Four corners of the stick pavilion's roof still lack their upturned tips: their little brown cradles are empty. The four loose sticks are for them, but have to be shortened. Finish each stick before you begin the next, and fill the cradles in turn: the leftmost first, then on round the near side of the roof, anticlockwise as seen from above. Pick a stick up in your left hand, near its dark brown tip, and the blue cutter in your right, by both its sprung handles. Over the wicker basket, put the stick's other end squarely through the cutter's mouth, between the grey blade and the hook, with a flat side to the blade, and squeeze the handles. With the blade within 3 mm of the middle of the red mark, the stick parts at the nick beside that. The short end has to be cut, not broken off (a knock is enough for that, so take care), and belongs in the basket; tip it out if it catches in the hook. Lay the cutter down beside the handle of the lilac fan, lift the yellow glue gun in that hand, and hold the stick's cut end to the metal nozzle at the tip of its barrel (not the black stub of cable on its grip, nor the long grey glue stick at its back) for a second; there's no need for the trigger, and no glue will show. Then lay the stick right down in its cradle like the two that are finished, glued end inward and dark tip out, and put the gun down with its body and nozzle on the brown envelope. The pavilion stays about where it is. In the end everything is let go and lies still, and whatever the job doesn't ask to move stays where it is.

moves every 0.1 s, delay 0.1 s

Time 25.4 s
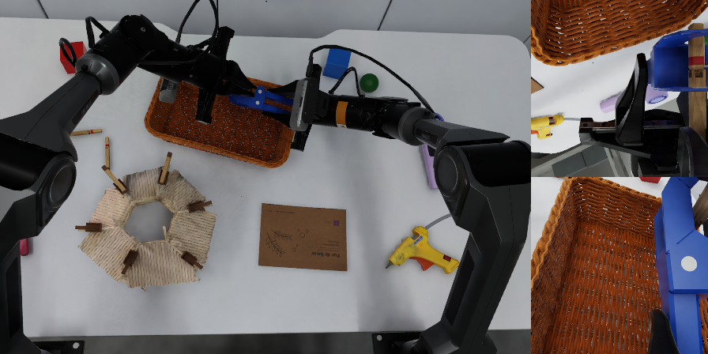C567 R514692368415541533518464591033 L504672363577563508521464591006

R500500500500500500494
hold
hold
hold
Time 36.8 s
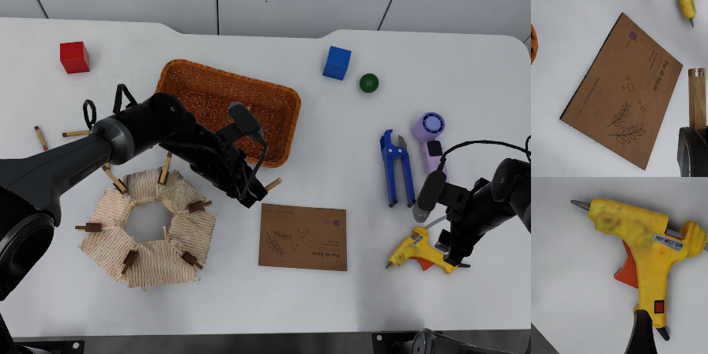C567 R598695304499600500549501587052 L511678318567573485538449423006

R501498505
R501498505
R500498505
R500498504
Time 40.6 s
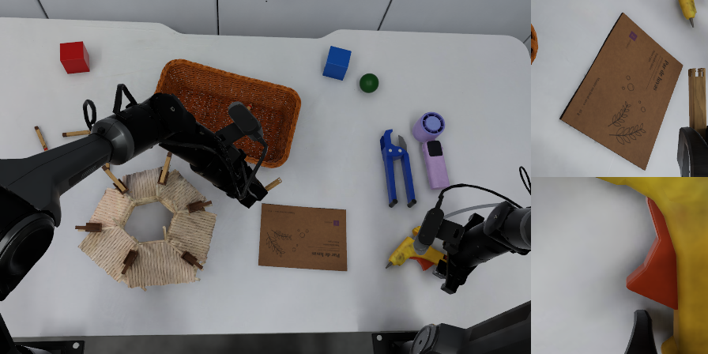C567 R606720297497600500550501587052 L511678318567573485538449423006

hold
hold
R500500501500500499460
R500500500500500499460
R501500500500500500464
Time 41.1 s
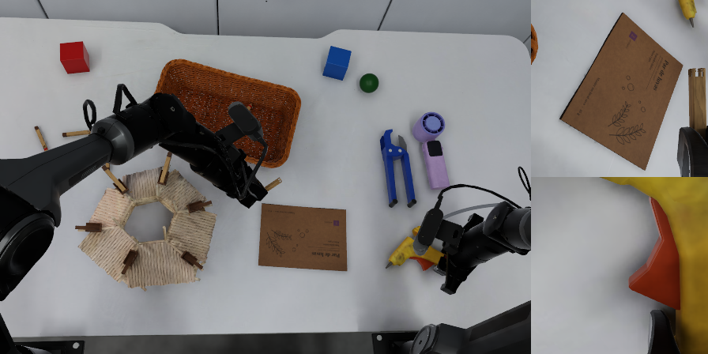C567 R606720296498600500549501587029 L511678318567573485538449423006

R501500500500500500472
R501500501500500500472
R500500501500500500472
R500494501
R500488501
R496477506502503500490
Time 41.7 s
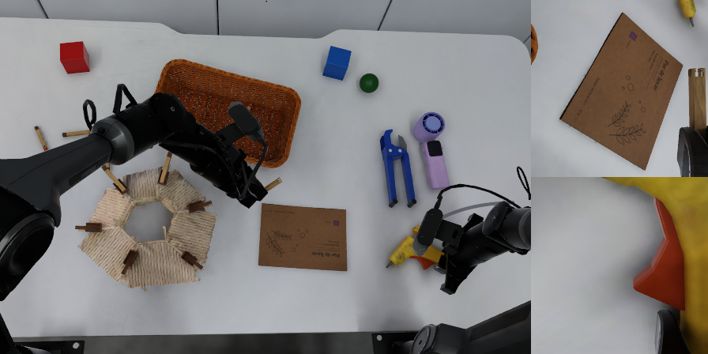C567 R606719297498600500549501587029 L511678318567573485538449423006

R490468510503505500490
R479464519506510502490
R470464526508515503490
R465469527509517505490
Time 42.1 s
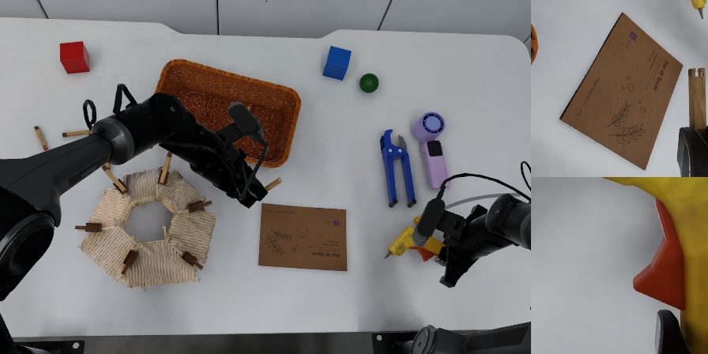C567 R600709301498600506555497583029 L511678318567573485538449423006

R463474525508518506490
R467478522507516506490
R465479520506515507490
R463479519506515508490
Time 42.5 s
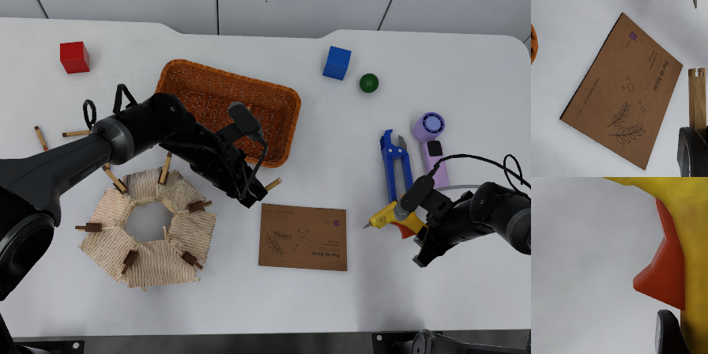C567 R588703306493599513569495573029 L511678318567573485538449423006

R463480518505515509490
R461481516504515510490
R459481514503515511490
R460481512502514511490
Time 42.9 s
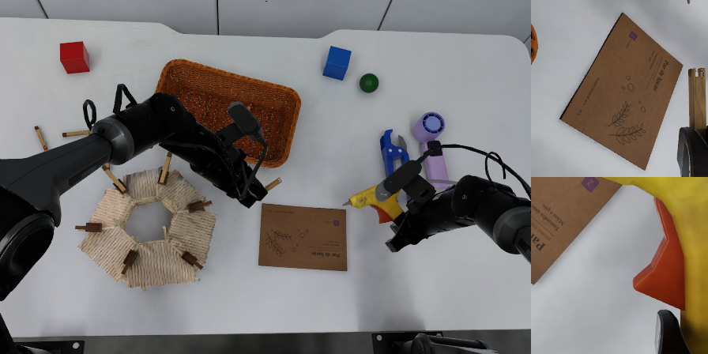C567 R575699310486597518579500561029 L511678318567573485538449423006

R459481509501513511490
R459482507500512510490
R462483506500511509490
R472486505500508507490
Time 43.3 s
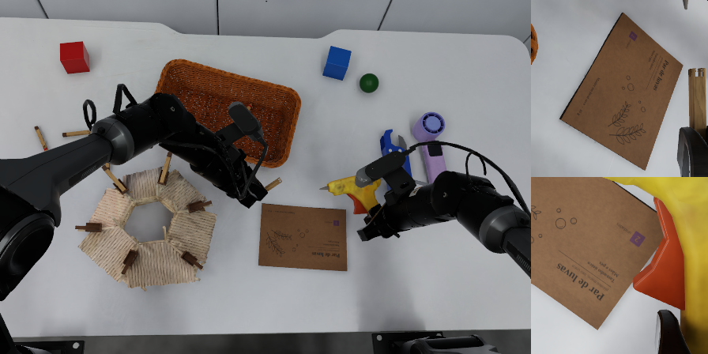C567 R562696309479596518586509551029 L511678318567573485538449423006

R477487505501507506490
R479488505501505505490
R480488505501504505490
R483488505501504504490
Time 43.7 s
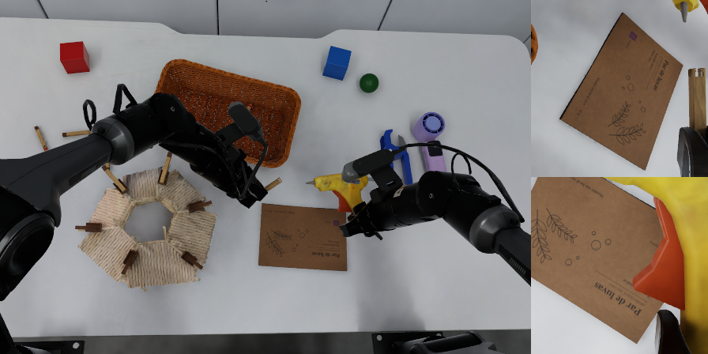C567 R555694309476595518588513545029 L511678318567573485538449423006

R485489504501503504490
R487490504501503504490
R490491504501502503490
R490490505502501502490
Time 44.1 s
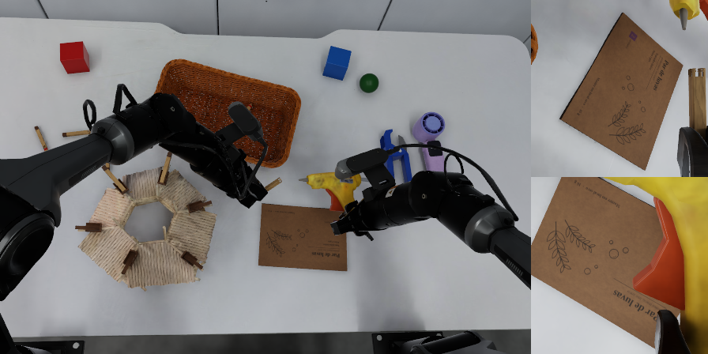C567 R552693309475595517589516542029 L511678318567573485538449423006

R489490505
R489490504502501502490
R492491505
R495491505
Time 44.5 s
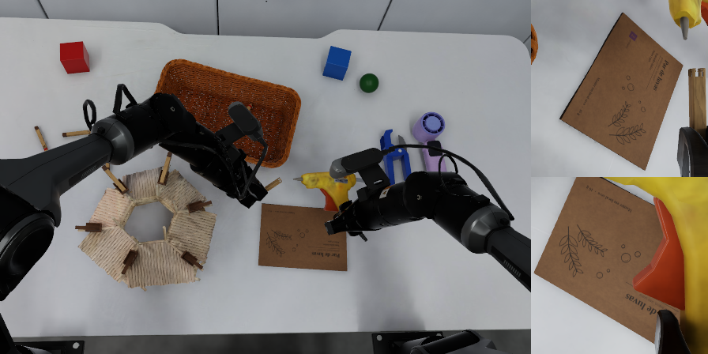C567 R549693308474595517589517542029 L511678318567573485538449423006

R497491506
R497492506
R497492505
R497492505
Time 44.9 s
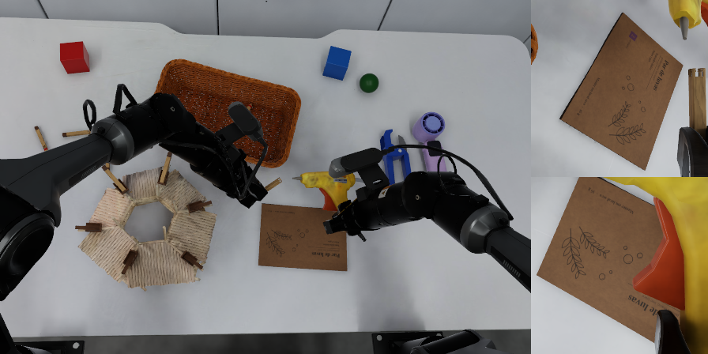C567 R549692308473595518590517541029 L511678318567573485538449423006

R498494504
R499496502
R500498501
hold
